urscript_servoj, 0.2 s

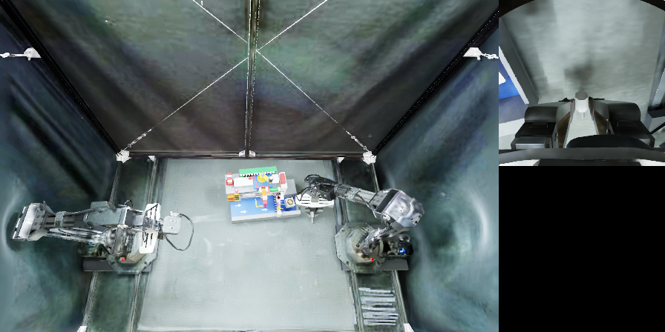R joints -44 1 42 7 60 47, 139 -282 31, -23 -11 -97, -7 -99 13, 14. L joints -1 -43 32 0 84 -1, 3 283 253, 0 -30 -95, 100 -1 0, 0. Camera -204 28 1219, 43 -3 -90, -1 -100 3
servoj([-0.7710, 0.0204, 0.7329, 0.1283, 1.0492, 0.8272]) # right
rq_move(197) # right
servoj([-0.0103, -0.7525, 0.5617, 0.0055, 1.4599, -0.0117]) # left
rq_move(255) # left

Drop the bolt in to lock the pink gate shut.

servoj([-0.6662, 0.0171, 0.7156, -0.0153, 1.0907, 0.9775]) # right
rq_move(255) # right
